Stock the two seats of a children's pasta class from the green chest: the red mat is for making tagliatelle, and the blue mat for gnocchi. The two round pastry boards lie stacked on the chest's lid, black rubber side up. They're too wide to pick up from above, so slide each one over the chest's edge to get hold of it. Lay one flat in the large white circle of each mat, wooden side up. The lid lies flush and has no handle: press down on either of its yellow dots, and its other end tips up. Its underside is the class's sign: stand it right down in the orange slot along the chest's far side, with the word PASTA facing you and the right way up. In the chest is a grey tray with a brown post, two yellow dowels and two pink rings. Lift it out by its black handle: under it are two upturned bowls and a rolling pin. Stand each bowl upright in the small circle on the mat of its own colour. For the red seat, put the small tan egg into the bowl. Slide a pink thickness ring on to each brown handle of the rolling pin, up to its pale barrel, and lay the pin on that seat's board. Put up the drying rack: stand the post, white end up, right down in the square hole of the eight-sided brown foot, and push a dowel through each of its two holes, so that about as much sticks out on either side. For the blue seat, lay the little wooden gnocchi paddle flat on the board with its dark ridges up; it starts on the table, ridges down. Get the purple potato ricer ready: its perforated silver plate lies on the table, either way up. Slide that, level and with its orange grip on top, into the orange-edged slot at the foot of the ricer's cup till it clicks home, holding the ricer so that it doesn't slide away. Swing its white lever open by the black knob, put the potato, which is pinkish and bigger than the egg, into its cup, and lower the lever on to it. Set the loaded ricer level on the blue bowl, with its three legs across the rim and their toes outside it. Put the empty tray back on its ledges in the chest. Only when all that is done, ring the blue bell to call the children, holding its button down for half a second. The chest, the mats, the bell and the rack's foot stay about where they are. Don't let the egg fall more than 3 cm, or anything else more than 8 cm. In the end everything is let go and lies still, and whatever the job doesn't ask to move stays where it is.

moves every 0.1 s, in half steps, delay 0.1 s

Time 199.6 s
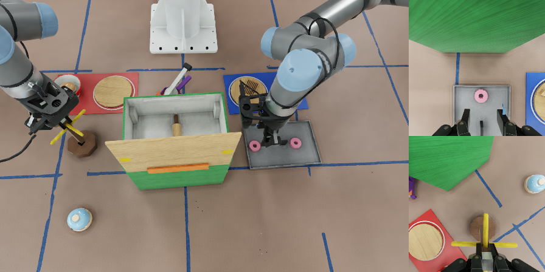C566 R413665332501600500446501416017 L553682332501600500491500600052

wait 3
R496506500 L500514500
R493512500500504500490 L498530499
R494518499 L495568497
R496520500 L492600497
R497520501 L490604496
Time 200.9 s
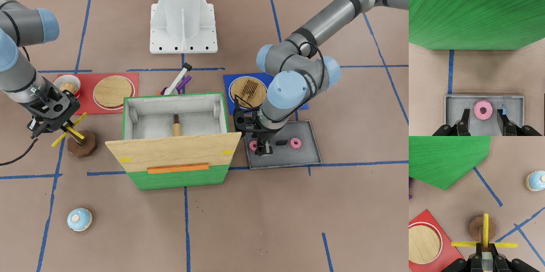C566 R413669331501600500445501416017 L551699332501600500491500600052

R496526502 L498516499500500500460
R495522504 L498508499500500500460
R495518504 L497504501500500500460
R495516504
R495514504 L497500501500500500460
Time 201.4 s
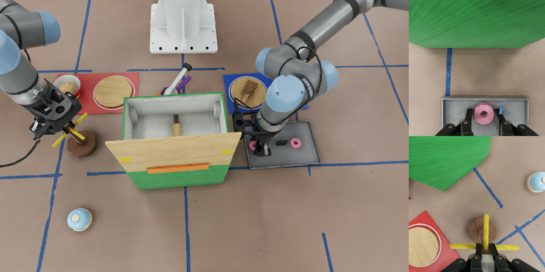C566 R413671331501600500445501416018 L551702332501600500491500600039

R495512504 L498500499500500500464
R495510504 L500500500500500500464
R495508504 L500500500500500500464
R495506504
R496506502
R496506502
R496506502
R496506502
R496506502
R496506502
R496506502
R496506502
R496506502
R496496502
R496488502
R496478502
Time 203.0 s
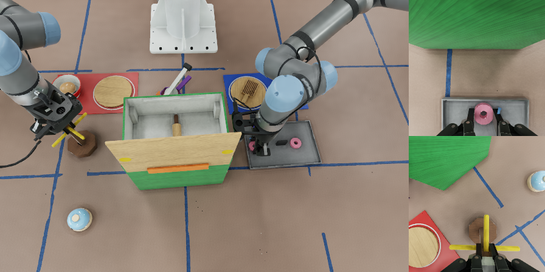C566 R413672331501600500445501416017 L551702332500600500491500600036

R496470502
R500470500
R501478498
R501484498
R501490498
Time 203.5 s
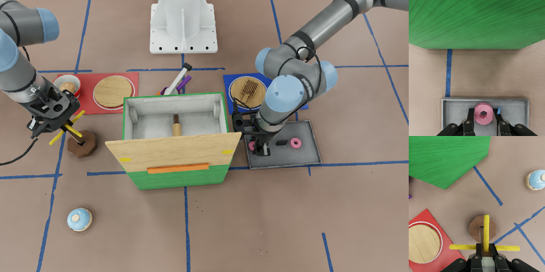C566 R412669332500600501445501417017 L551702332500600500491500600036

R501492498
R501494498
R501496498
hold
hold
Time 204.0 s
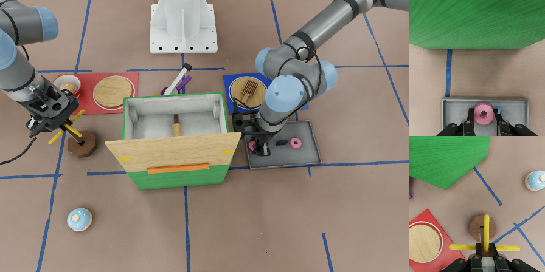C566 R412668332501600500445501417017 L551702332500600500491500600036

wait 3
R500508500
R500516500
R500520500
R500524500
R499526502
R499526502
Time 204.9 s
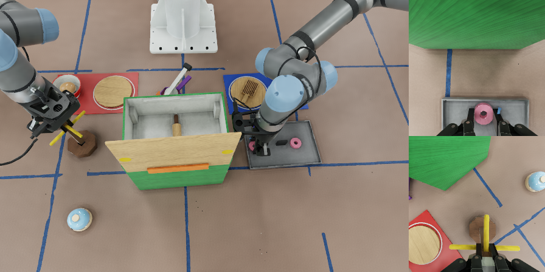C566 R413670331501600500445501416017 L551702332500600500491500600036

R498526503
R498528503
R496530502
R496532502
R495528504
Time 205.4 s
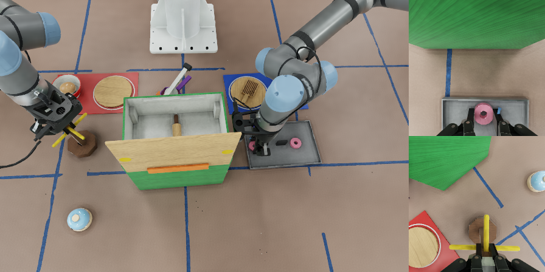C566 R413672331502600500445501416017 L551702332500600500491500600036

R492528505
R491524506
R491524506
R494524506
R494524506
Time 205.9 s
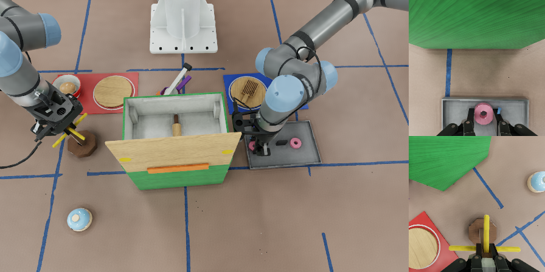C566 R413673331502600499445501416017 L551702332500600500491500600036

R500500500500500500490
hold
hold
hold
hold
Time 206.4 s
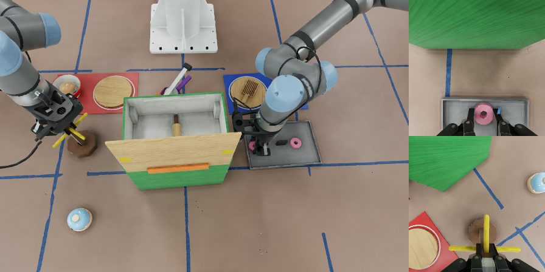C566 R414672331502600499445501416017 L551702332500600500491500600036

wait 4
R496494502
R495486504
R492480505502500501490
R491474506503500502490
R494476506
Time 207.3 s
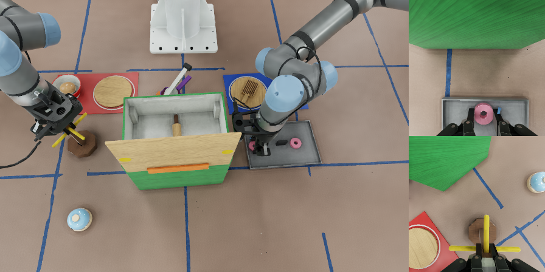C566 R413672331502600499445501416017 L551702332500600500491500600036

R495482504
R499486502
R500490500
R502492501
R502494501
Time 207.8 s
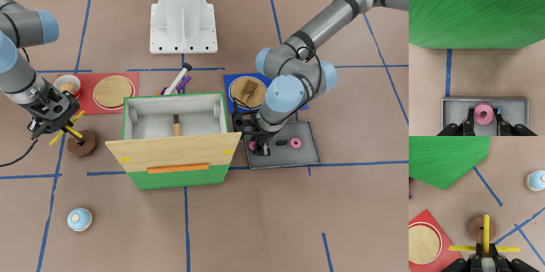C566 R412670331501600501445501416017 L551702332500600500491500600036

hold
hold
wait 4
R498510499499498502490
R498516499
R497520501
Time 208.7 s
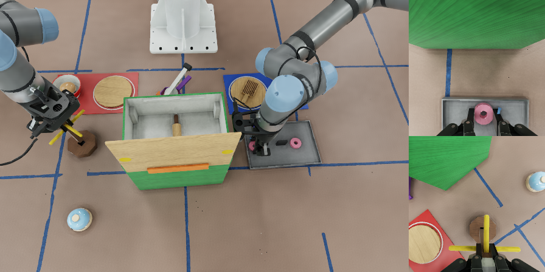C566 R413669331501600500445501416017 L551702332500600500491500600036

R499524502
R499524502
R499524502
R499526502
R498526503
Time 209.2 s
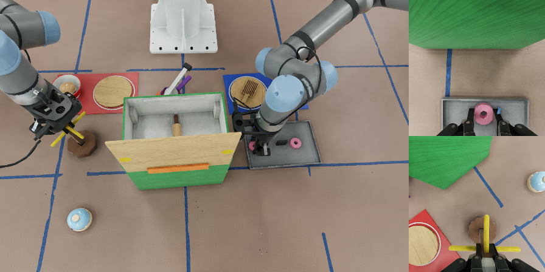C566 R413672331501600500446500416017 L551702332500600500491500600036

R498528503
R498530503
R499526502
R499520502
R497514501
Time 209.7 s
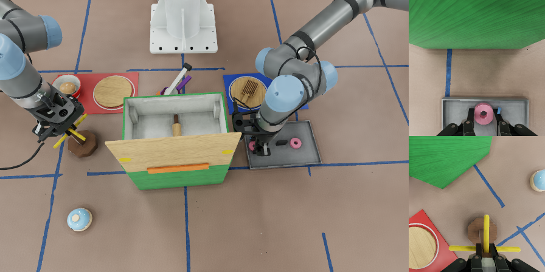C566 R413675331501600500446500416017 L551702332500600500491500600036

R497508501
R499506502
R499504502
hold
hold
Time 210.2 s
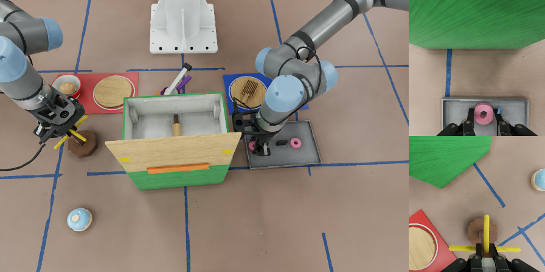C566 R412677331501600500446500416017 L551702332500600500491500600036

hold
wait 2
R500498500500500500519
R500498500500500500519
R500498500500500500519
R500498500500500500519
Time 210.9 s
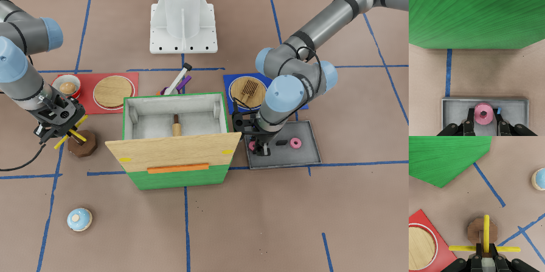C566 R412677331500600500446500416017 L551702332500600500491500600036

R500486500498500499518
R500472500
R501438498498498499500
R499406497500496500500
R504392498500482500506
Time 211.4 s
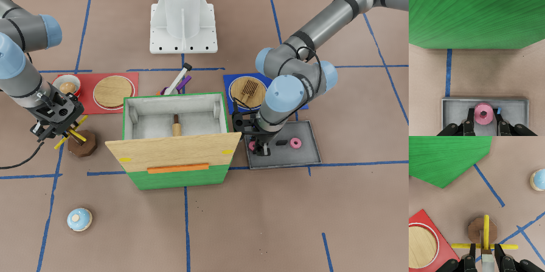C566 R412674332501600500446500416036 L551702332500600500491500600036

R511386497500468500506
R527386495500442500506
R539386494498420499506
R577382487498392499500
R610380482498370499500
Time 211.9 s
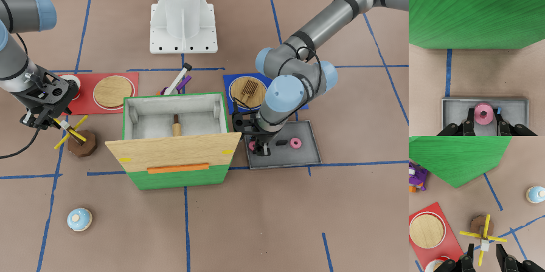C566 R415657331500600500465500406042 L551702332500600500491500600036

R651388477498354499500
R681398472497346501500
R703418469497346501500
R719436470499346502500
R729452469499348502500
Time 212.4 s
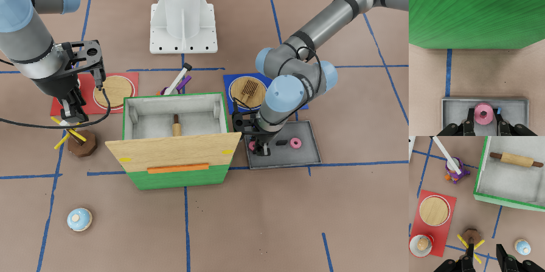C566 R437642328501600500537499407042 L551702332500600500491500600036

R735462468499348502500
R728474468500350500500
R719480470500352500500
R686488475500368500500
R658492478500382500500
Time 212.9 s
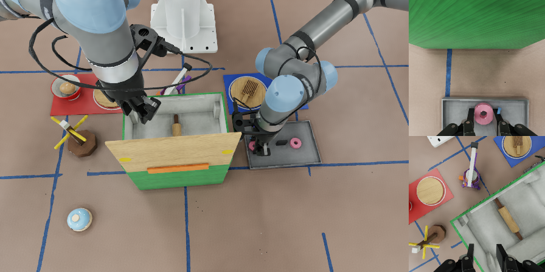C566 R471636323501600500592500461042 L551702332500600500491500600036

R617496486500410500500
R585498489500432500500
R554500494500456500500
R533500497500474500500
R520500498500486500500
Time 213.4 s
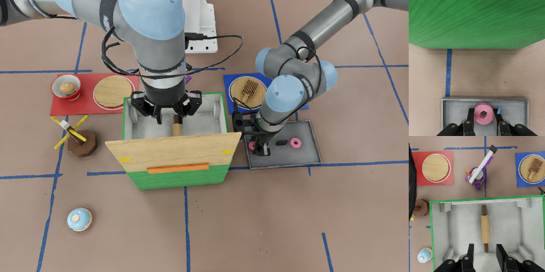C566 R487636320500600500600500505042 L551702332500600500491500600036

R510500499500492500500
R507500500
R504500500
hold
hold
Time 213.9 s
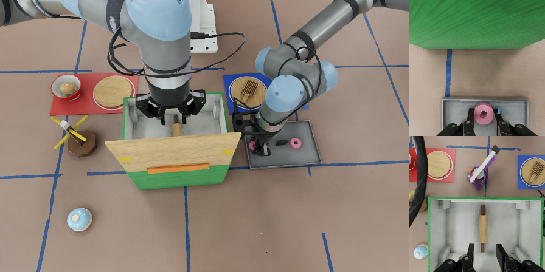C566 R489636320500600500600500510042 L551702332500600500491500600036

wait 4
R500516500
R499530502
R499570502
R496608502
R495638504499502502500
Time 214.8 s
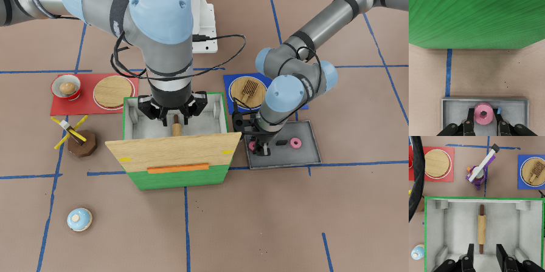C566 R490639320501600500599499510042 L551702332500600500491500600036

R497654505
R497640505
R495620504
R496592502
R494572501
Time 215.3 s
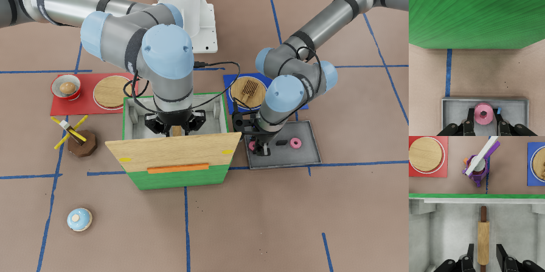C566 R490658321500600500600500510042 L551702332500600500491500600036

R496550500
R496532500
R496518500500502500460
R496510500500502500460
R496506500500500500460
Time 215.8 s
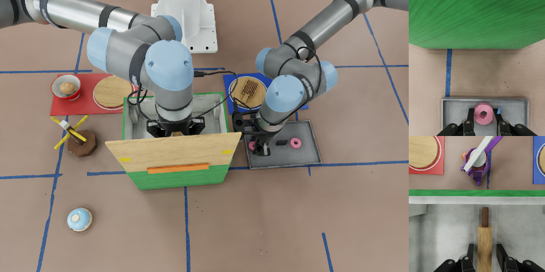C566 R490665321500600500600500509042 L551702332500600500491500600036

R497506501
R497504501500500500466
R497504501500500500476
R497504501500500500476
R497504501502500501476
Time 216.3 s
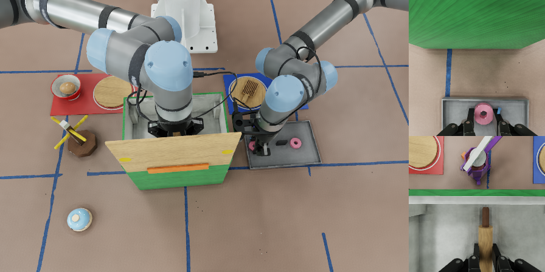C566 R490665321501600500600499509024 L551702332500600500491500600036

R496504502
R496504502
R496504502
R496504502
R496504502
R496504502
R496504502
R496504502
R496504502
R496490502 L500486500
R496478502 L500474500
R496440502 L499438502499498506490
R498402499 L499406502497498512490
R500366496 L493362515493496538490
R504342498498502499490 L484328525487494563490
R503356499498514499490 L469304549482492585490
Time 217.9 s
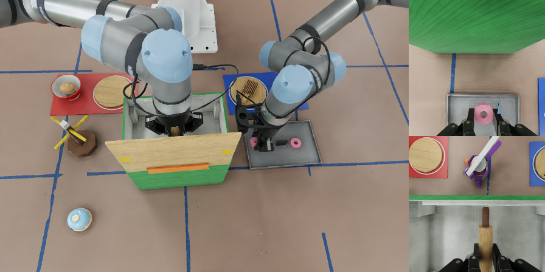C566 R489657321500600501600500509024 L550692332494600499490501600036

R502374504498526499490 L458290571481492599490
R501398517498548499490 L443288594481492606490
R499416528498568499490 L433288611481494609490
R496428559498594499490 L420296624482494611490
R493436583498612499490 L408302631483496614490
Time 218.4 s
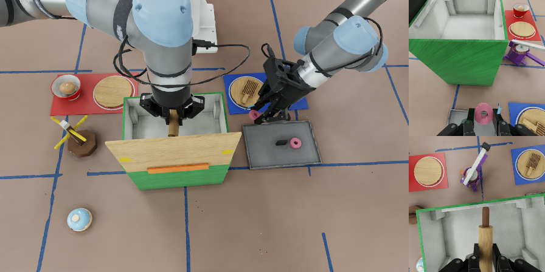C566 R489640323500600500600500491024 L543663342448584487484505599036

R490446614498626499490 L389318631482496619490
R486458640500634500490 L378330627482496626490
R485466651500638500490 L377362602484498620490
R483470655500638500490 L381392577485498614490
R485474637500624500490 L395424550489500592490
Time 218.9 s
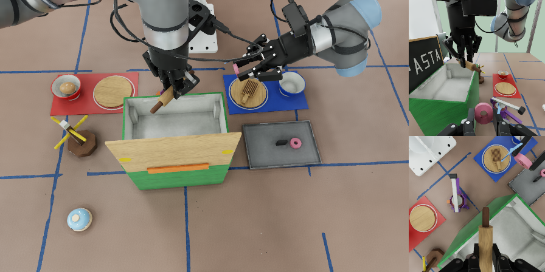C566 R488633340500600500574500433024 L525637359410538479479504598036

R487478619500612500490 L406448529494500574490
R490482588500586500490 L422470512497500550490
R493486564500566500490 L432484502498500529490
R496490540500542500490 L452492498499500516490
R497492524500524500490 L469496497499500509490
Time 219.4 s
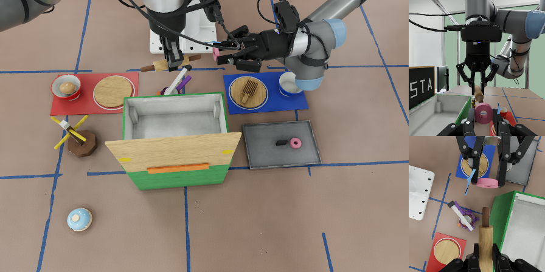C566 R486630356499600500530500405024 L512629364402503478478501598035

R497494512500512500490 L482498498
R499496506500506500490 L491500499
R499496502 L494500501
hold
hold
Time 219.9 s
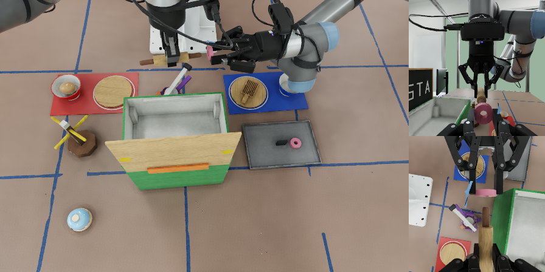C566 R486629358499600500522500402024 L509629363402500478478500598035

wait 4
L495498497
L487498494
L481498493
L479498492
L476500492
L476500492
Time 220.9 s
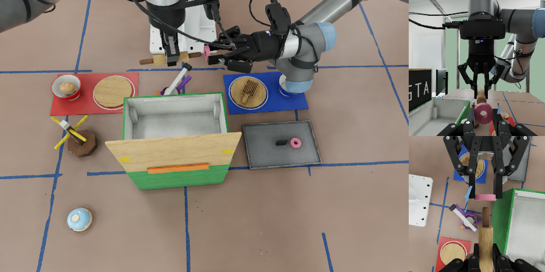C566 R486629358499600500522500402024 L507628363402500478478500598035

L475500494
L475500494
L474500493
L469500493
L465502492
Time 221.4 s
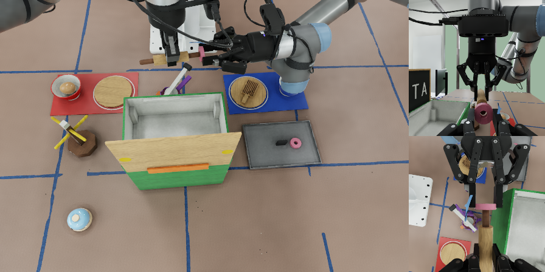C566 R486629358499600500522500402024 L503628362402499478478500598035

L460502492
L460502492
L465502492
L474500493
L483500497
